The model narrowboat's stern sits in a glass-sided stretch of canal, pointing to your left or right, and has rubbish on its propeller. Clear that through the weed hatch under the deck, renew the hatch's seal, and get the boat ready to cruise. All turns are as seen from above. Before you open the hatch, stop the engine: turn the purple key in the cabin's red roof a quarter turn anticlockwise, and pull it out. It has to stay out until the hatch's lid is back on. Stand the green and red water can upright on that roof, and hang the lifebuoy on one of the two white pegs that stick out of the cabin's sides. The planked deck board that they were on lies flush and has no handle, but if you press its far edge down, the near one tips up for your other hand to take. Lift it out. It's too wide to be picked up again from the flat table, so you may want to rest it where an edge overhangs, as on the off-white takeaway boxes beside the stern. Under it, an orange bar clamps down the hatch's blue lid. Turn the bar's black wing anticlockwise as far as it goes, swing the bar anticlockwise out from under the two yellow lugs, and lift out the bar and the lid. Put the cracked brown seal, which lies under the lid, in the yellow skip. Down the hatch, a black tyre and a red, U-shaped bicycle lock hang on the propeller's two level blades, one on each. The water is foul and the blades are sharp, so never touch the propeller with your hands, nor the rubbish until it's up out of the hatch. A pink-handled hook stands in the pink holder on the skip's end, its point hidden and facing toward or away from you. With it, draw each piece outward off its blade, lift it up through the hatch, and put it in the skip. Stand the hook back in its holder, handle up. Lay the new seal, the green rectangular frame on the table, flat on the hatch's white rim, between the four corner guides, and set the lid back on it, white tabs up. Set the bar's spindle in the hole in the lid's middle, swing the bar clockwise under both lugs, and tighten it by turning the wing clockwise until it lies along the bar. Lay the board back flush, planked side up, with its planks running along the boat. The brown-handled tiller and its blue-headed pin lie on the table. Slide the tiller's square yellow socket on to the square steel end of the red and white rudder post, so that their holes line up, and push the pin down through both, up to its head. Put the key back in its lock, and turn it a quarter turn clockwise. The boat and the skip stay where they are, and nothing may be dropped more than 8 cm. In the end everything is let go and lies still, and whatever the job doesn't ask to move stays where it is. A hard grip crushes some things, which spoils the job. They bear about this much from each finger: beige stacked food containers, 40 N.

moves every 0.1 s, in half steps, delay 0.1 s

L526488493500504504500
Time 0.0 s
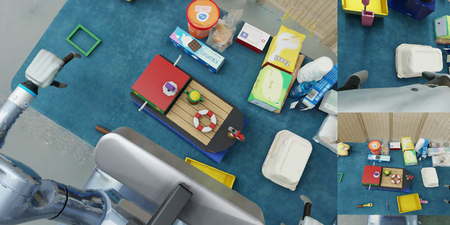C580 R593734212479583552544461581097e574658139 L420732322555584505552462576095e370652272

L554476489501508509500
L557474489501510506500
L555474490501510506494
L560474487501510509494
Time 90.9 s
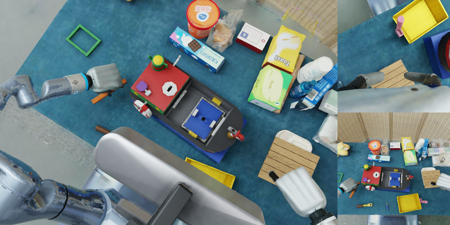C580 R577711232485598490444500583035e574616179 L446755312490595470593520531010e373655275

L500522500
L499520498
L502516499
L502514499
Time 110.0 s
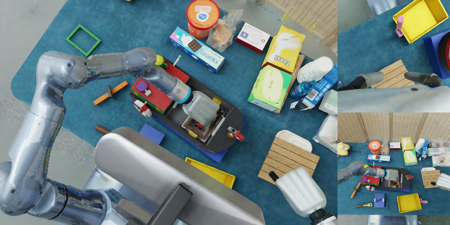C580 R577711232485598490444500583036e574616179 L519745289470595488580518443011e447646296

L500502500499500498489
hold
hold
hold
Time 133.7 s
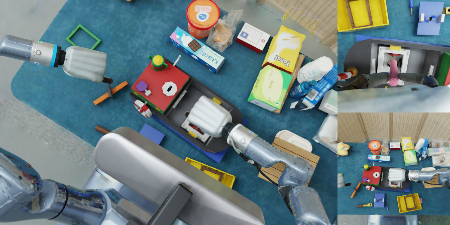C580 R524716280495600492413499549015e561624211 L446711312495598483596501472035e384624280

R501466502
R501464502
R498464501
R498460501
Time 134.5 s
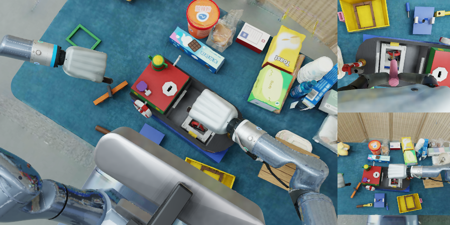C580 R524698280495600492413500550015e558612205 L446711312495598483596501472035e384624280

R498410497509498495490
R495408496510498494490
R497414495510498494490
R498450497505500497490
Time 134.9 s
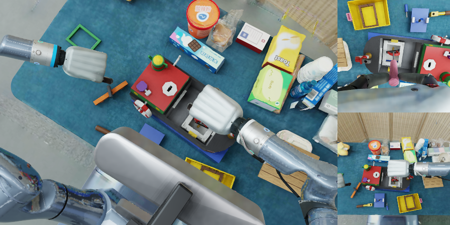C580 R524681279499600498413500549015e555604198 L446711312495598483596501472035e384624280

R500484500
hold
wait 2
R490500471503496498490
R481500446507490496490
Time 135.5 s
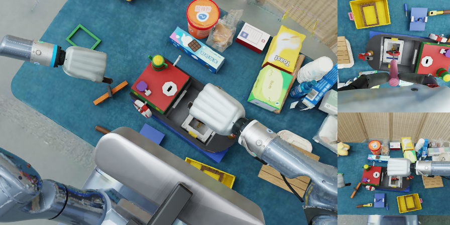C580 R523679277501600500412500548015e554600194 L446711312495598483596501472035e384624280

R476496433506490499490
R478496432506492499490
R484496458504496500490
R487496459504494500490
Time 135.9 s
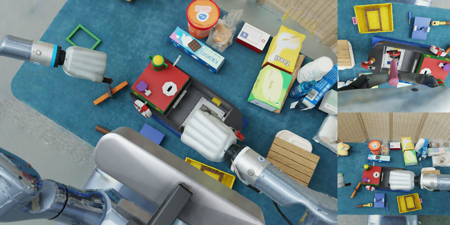C580 R519679264502600505409500542015e555597184 L446711312495598483596501472035e384624280

R483498445508492498490
R485498455504494500490
R494504455502496499490
R497510441503494498490
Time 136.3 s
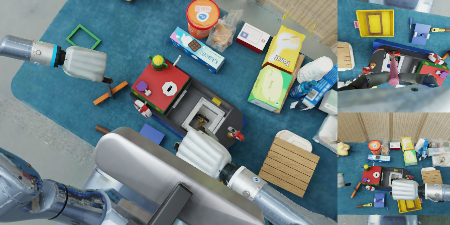C580 R517679256504600508407500538015e555596179 L446711312495598483596501472035e384624280

R498508454
R512516462497498502490
R523528453
R517522462
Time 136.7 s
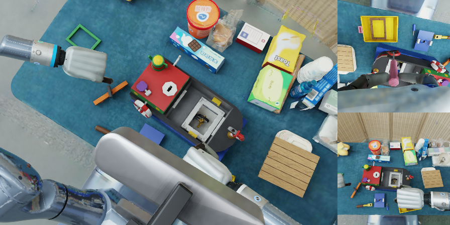C580 R519683246504600508406501535015e556596175 L446711312495598483596501472035e384624280

R519522465495500503490
R529532459495500503490
R524526469
R523524468493500504490
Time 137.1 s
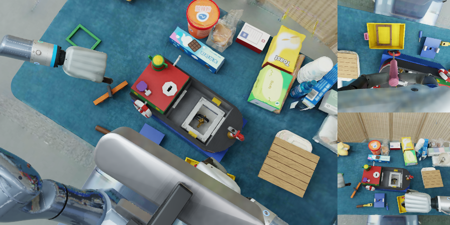C580 R523689239503600505407501535015e558597174 L446711312495598483596501472035e384624280

R529532459493500504490
R523528468
R519530470495500503490
R525540464
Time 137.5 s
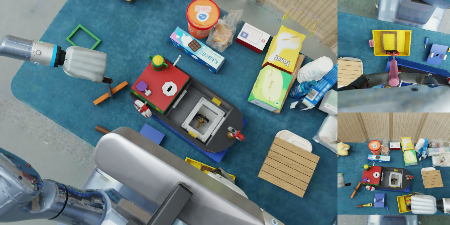C580 R528694233501600502406500535015e561600175 L446711312495598483596501472035e384624280

R518532473
R509538480496502505490
R510556482
R507544484
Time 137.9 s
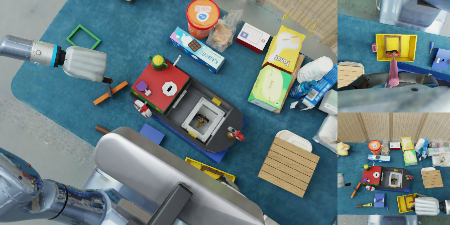C580 R532703228500600501406500535015e566605178 L446711312495598483596501472036e384624280

R500546493
R500560500
R499546498
R497536499
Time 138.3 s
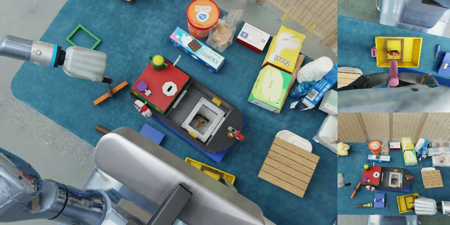C580 R532713226500600500406500535015e571613182 L446711312495598483596501472036e384624280

R498542504
R498540501
R498528501
R502516508
